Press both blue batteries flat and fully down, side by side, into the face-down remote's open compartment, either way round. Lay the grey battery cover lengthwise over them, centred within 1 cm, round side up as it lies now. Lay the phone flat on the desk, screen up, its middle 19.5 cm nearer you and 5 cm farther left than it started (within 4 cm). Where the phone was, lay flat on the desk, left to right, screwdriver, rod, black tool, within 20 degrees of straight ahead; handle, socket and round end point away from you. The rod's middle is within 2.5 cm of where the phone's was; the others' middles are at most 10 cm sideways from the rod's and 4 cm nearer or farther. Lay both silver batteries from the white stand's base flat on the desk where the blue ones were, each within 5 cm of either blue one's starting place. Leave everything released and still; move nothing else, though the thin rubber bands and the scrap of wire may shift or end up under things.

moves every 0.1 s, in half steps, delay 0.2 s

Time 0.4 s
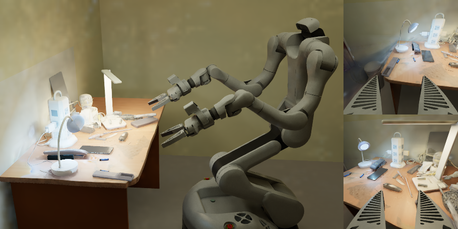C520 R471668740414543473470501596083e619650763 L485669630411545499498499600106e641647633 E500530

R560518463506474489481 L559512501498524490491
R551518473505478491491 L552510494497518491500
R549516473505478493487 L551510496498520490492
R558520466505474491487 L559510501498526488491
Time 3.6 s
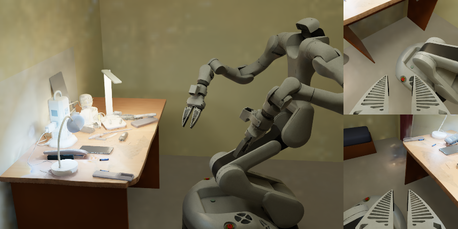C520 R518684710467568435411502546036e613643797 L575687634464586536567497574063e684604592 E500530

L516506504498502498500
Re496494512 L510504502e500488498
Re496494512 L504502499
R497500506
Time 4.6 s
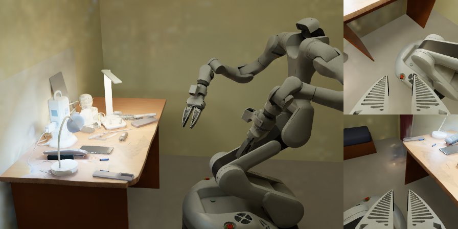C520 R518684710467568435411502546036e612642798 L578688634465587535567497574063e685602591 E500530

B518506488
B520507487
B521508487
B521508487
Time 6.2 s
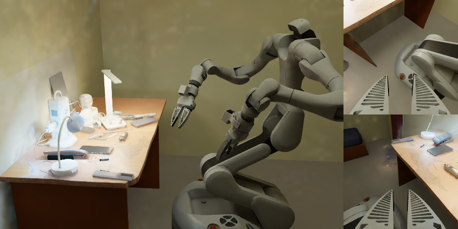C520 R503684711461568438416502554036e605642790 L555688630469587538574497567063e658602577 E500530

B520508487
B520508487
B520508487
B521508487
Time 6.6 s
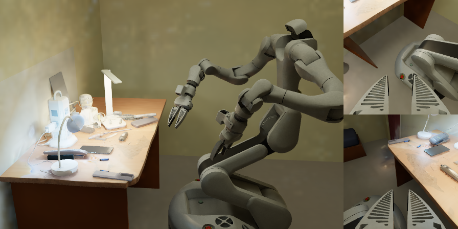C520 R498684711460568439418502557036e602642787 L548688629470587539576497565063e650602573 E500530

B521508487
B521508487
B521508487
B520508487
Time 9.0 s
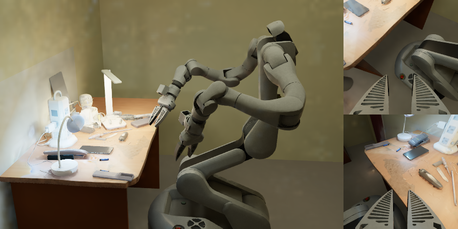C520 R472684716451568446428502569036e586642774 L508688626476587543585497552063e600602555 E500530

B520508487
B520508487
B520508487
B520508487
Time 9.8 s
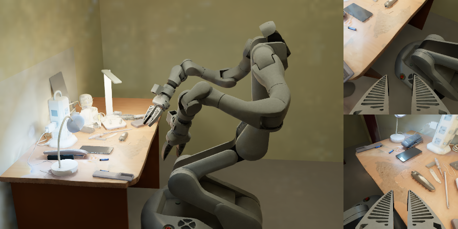C520 R464684718448568449431502572036e581642771 L496688627478587544588497548063e584602551 E500530

B521507487
B521507487
B521507487
B520507487
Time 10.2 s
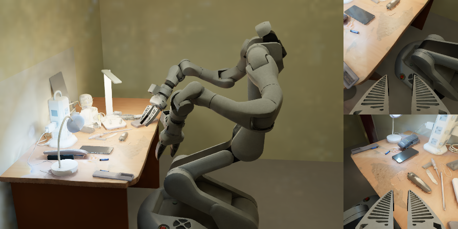C520 R460684719447568450433502574036e578642769 L489688627480587545589497546063e575602550 E500530

B520506487
B520506487
B521506487
B521506487
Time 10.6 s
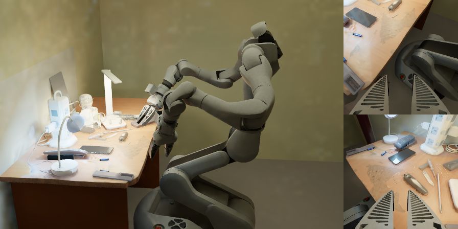C520 R455684720445568451435502576036e575642767 L483688628481587545590497544063e567602548 E500530

B521505487
B521505487
B521505487
B521505487
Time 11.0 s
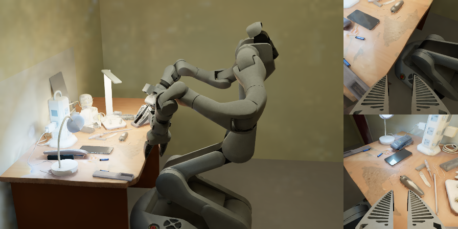C520 R451684722444568453437502577036e573642765 L476688628482587546591497541063e558602546 E500530

B521505487
B522505487
B522505487
B522505487
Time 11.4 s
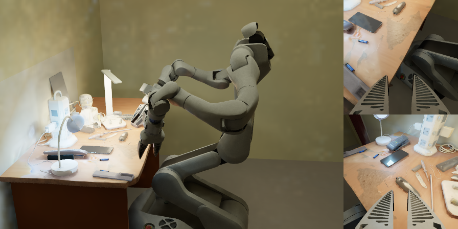C520 R447684723443568454439502579036e570642764 L470688629483587546592497539063e550602545 E500530

B521505487
B521505487
B521506487
B521506487
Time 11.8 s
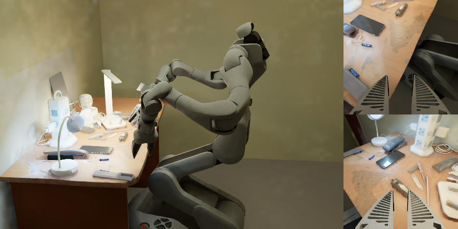C520 R443684725442568456441502581036e566642763 L463688631484587547593497537063e541602545 E500530

B521506487
B521505487
B521505487
B522505487
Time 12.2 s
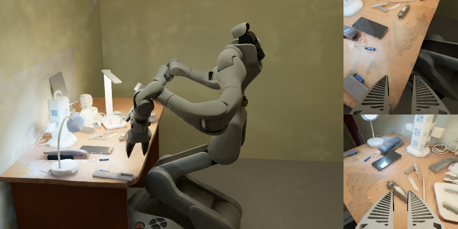C520 R439684727441568457443502582036e563642761 L457688632486587547594497534063e532602544 E500530

B522505487
B522505486
B522505487
B521505487
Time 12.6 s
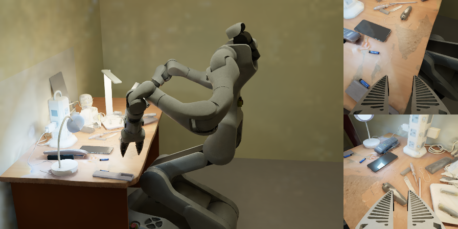C520 R435684729440568459445502584036e560642760 L450688634487587547595497531063e522602544 E500530

B521505487
B521506487
B521506486
B521506487
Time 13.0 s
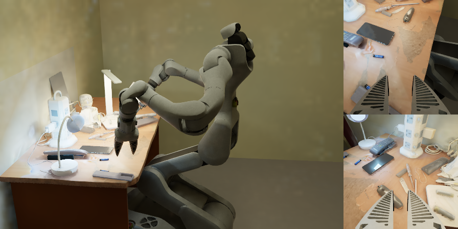C520 R431684731439568460447502585036e557642759 L444688636488587548596497529063e515602544 E500530

B521505487
B521505487
B521505487
B522505487
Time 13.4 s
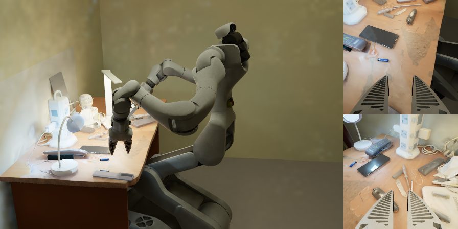C520 R428684733438568462449502586036e554642758 L438688637489587548596497527063e506602544 E500530

B522506487
B522506487
B522506487
B521505487
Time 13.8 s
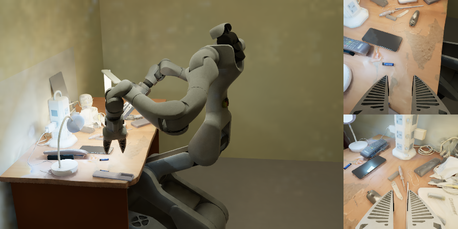C520 R424684736437568464452502588036e551642757 L432688640490587548597497524063e497602544 E500530

B521505487
B521505486
B521505487
B522506487
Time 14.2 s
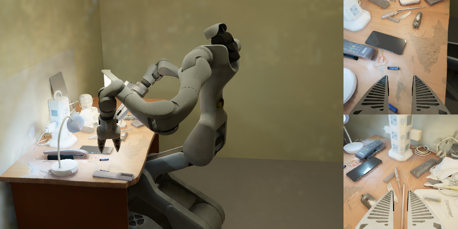C520 R420684738436568465454502589036e548642756 L425688642492587548598497522063e489602545 E500530

B517504491
B512503494
B507501497
hold
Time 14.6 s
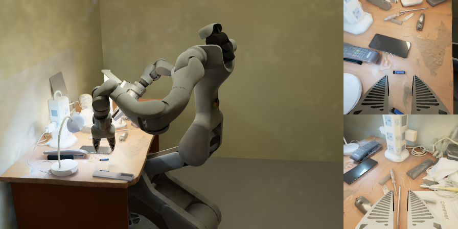C520 R416684741435568467456502590036e545642756 L419688644493587549598497519063e481602546 E500530

hold
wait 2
L498522513
L494540523500502500500
L490528523
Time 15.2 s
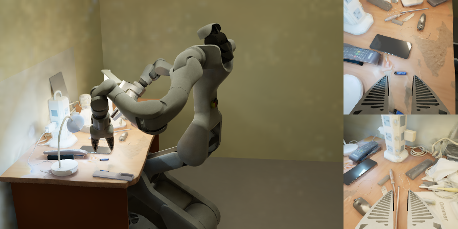C520 R416684741435568467456502590036e544642756 L419691645493587548598497519063e479602547 E500530

L487518518
L492520515
L494520514500502500500
L493516513
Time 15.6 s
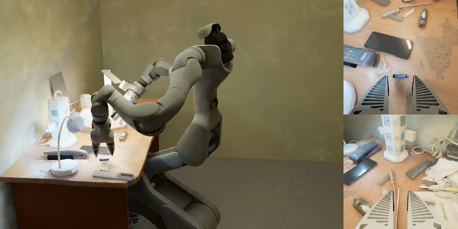C520 R416684741435568467456502590036e544642756 L418697648494587548598497518063e476604549 E500530

L491508509
L492506506
L494508505
L495510507
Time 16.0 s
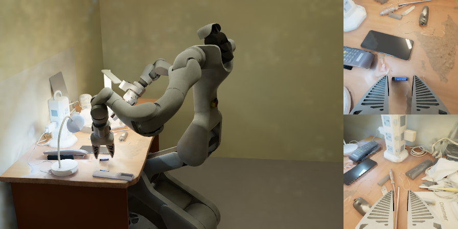C520 R416684741435568467456502590036e544642756 L418700650495588548598496517063e474606550 E500530

L496506505
L495504503
L495506503
L495504503501500502474
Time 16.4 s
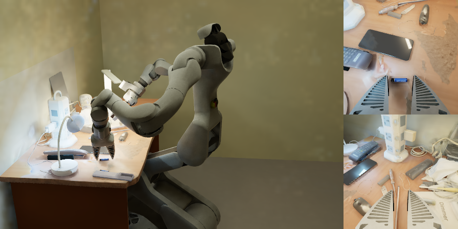C520 R416684741435568467456502590036e544642756 L418702651495587548598496517063e473606551 E500530

L494500501501500502474
L493498499501500502489
L495500498501500502495
L496500497500500500495
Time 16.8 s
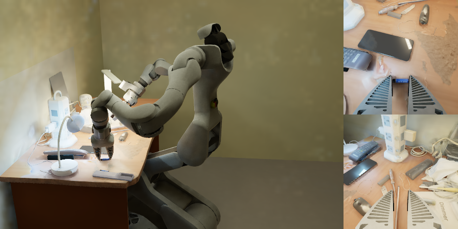C520 R416684741435568467456502590036e544642756 L418703652495587549598496517042e473607551 E500530

L499500498500500500495
L500500500500500500505
L500500500
hold
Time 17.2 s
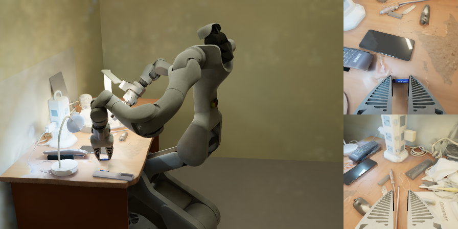C520 R416684741435568467456502590036e544642756 L417703652495587549598497517042e474607550 E500530

hold
L502472499
L504446498
L524452476500506500500
L542468455499512498500
L548494459498512496500
L551504455498512496500
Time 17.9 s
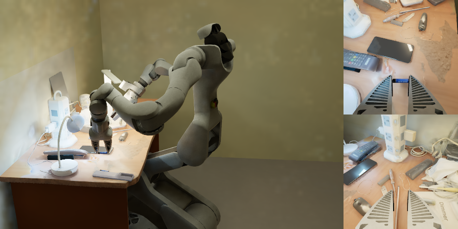C520 R416684741435568467456502590036e544642756 L417692649494587550599499515042e476603548 E500530

L552498448498514496500
L559502444500514496500
L558504442500514496500
L559504440500514496500e558466474
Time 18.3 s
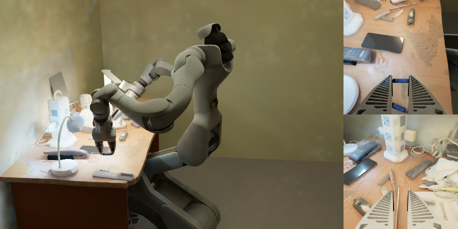C520 R416684741435568467456502590036e544642756 L426690637499587549600499505042e487598542 E500530

L557504441501514497500e553456476
L563510440500514496500
L563510440499514494500
L551508439498514496500
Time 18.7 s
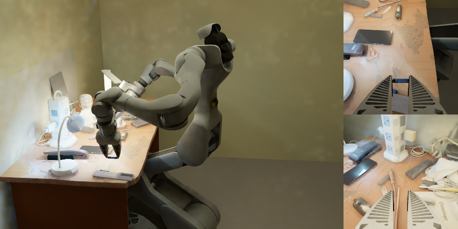C520 R416684741435568467456502590036e544642756 L434689627503587549600499496042e497593538 E500530

L544506445499512498500e537458489
L538506453502510499500e528454490
L540510461501508497500
L531504468501506497500
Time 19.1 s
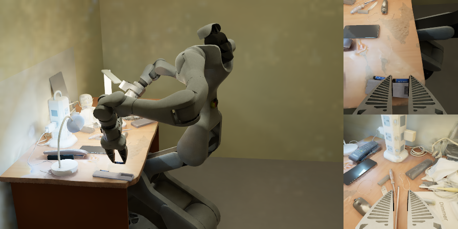C520 R416684741435568467456502590036e544642756 L443689615508587548599498486042e506588535 E500530

L523502474499506498500
L510502485e504482498
L506508490e497484499
L509512495
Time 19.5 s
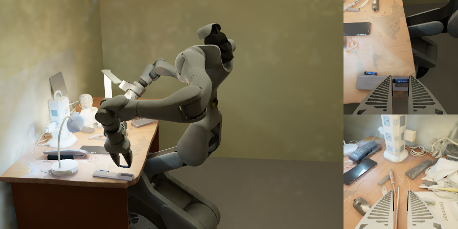C520 R416684741435568467456502590036e544642756 L448690609511587547598497482042e510585534 E500530

L508512498
L505512497502502499500
L503512494
L503512494
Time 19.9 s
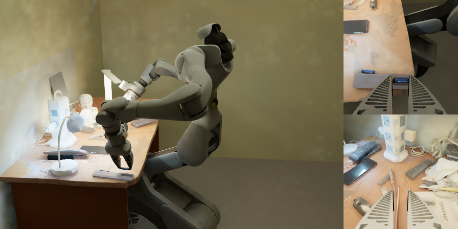C520 R416684741435568467456502590036e544642756 L450692608512587547598497481042e510583534 E500530

L503510496
L503506496
hold
hold
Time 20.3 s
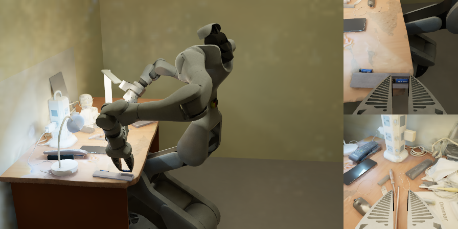C520 R416684741435568467456502590036e544642756 L450694607513587547598497480042e510584534 E500530

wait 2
L499506498500502500500
L498512496
L497508499
L498506501
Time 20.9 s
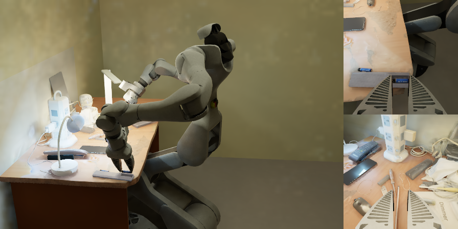C520 R416684741435568467456502590036e544642756 L451695606513587547598496480042e510584534 E500530

L498508501
L496506502501502502515
L496502502501502502515
L496500502500500500511
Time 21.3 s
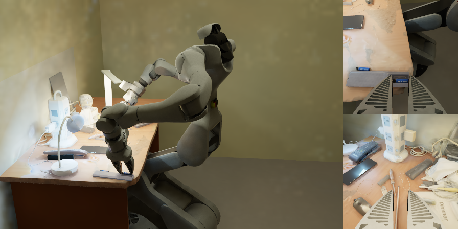C520 R416684741435568467456502590036e544642756 L451697606513587547598497479044e510584534 E500530

L498498501
hold
hold
hold
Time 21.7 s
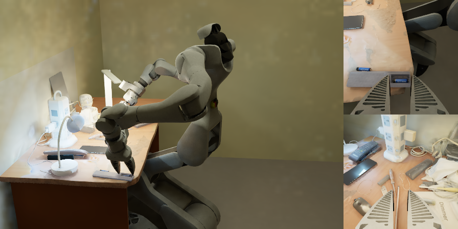C520 R416684741435568467456502590036e544642756 L450697606513587547598497479055e509584534 E500530

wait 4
L486480507498502501500
L473460514
L454470524495502503500
L442488531492504502500
L447494528494504501500
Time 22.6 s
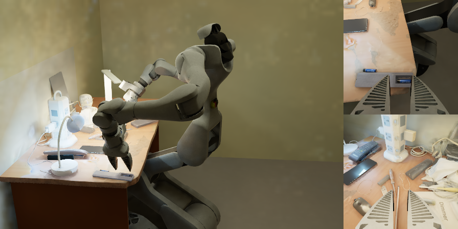C520 R416684741435568467456502590036e544642756 L446693608513588546598497479055e506583535 E500530

L448498525494504501505
L448502525494502501505
L450502524495502503500
L464502517
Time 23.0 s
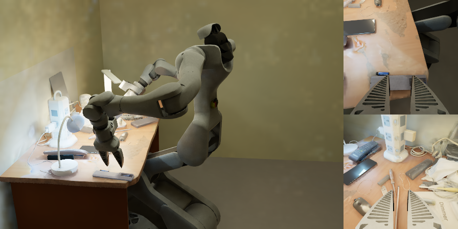C520 R416684741435568467456502590036e544642756 L436692613513590541597496477057e494582538 E500530

L471504513496502502500
L474506511
L479504511496500502500
L481502508
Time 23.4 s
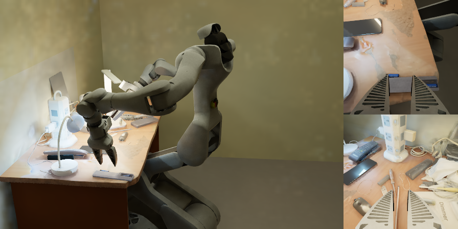C520 R416684741435568467456502590036e544642756 L429692616513591539597497475058e485581541 E500530

L486504507
L485504506498502501500
L487504505
L488502507
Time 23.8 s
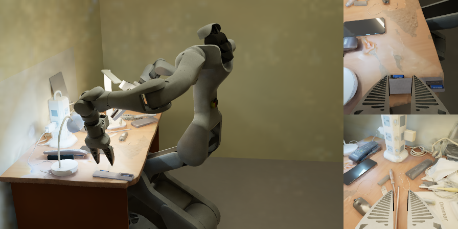C520 R416684741435568467456502590036e544642756 L426693618512592537597497475058e481580543 E500530

L489502506
L493502504
hold
hold
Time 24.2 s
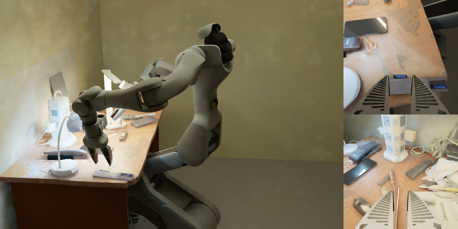C520 R416684741435568467456502590036e544642756 L423693619512592536597497475058e479579544 E500530

hold
hold
hold
L502516504
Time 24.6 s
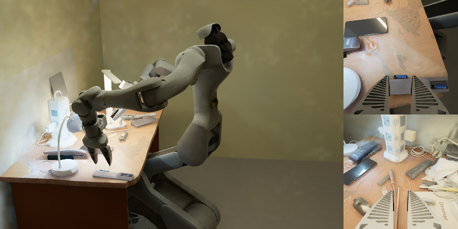C520 R416684741435568467456502590036e544642756 L423693619512592537597497475058e478579545 E500530

L501528506
L501528506
L501524506
L502516504497500499500
L503512501
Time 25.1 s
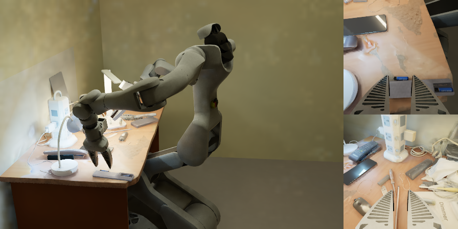C520 R416684741435568467456502590036e544642756 L423698620512592537597498475058e476579546 E500530

L503514501
L503516501
L502514499e500514500
L502512499e504516498
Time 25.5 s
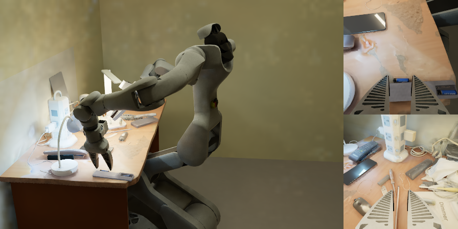C520 R416684741435568467456502590036e544642756 L424701621512592536597497474058e474580547 E500530

L488502504
L494502501499500503478
L496502497498500501478
L498502496498500501490
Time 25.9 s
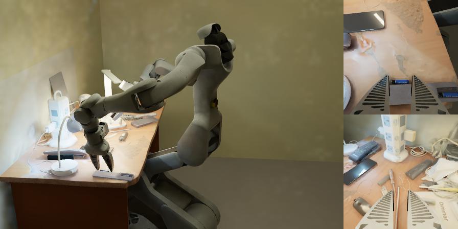C520 R416684741435568467456502590036e544642756 L424703622513592536597497475053e474581547 E500530

L497502495
L497502495
L498502496
L498502496500498500506
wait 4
L502474499
L502448499
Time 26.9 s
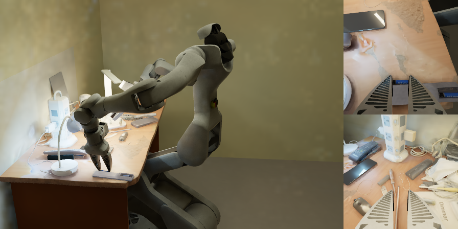C520 R416684741435568467456502590036e544642756 L424703622512592536597497475041e475581547 E500530

L529446491
L555458480
L572476473501496497500
L574488470
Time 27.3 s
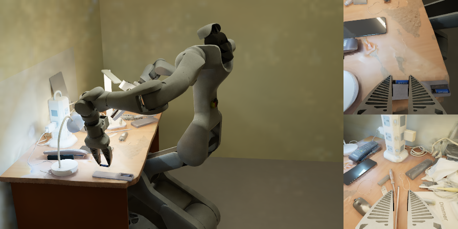C520 R416684741435568467456502590036e544642756 L426694620511593536597498475041e480582544 E500530

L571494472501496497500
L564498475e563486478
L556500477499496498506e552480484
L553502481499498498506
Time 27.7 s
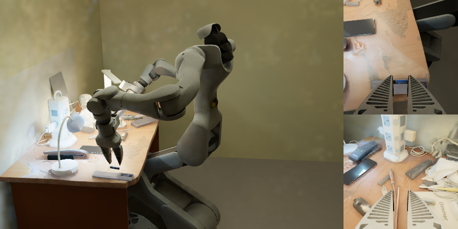C520 R416684741435568467456502590036e544642756 L438691615510593536597498477037e495584537 E500530

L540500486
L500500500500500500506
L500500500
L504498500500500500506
